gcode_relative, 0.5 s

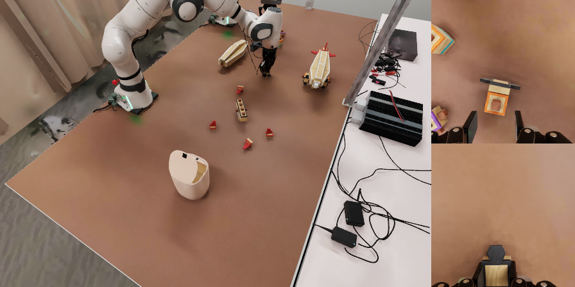R 508 7 16, 1 1 -100, 21 98 1, 31. L 336 413 110, -1 -8 -100, -94 -34 4, 45. Camera 861 -1146 848, -33 52 -78, 87 50 -3

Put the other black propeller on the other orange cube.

T1 G91 G1 X-0.1 Y-0.4 Z0.0 A0.0 B0.0 C0.0 S0.4
T2 G91 G1 X27.4 Y5.2 Z11.5 A1.9 B-1.5 C19.3 S44.3
